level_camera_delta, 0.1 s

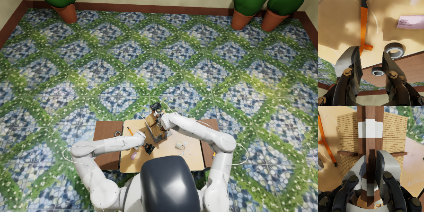R 28 1064 455, -24 86 44, 88 0 48, 13. L -133 1235 309, -7 99 14, -55 8 -83, 31. Camera 1324, 2 89 46, 100 -2 0

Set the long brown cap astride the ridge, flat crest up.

R500500500500500500487 L535531492501514514501
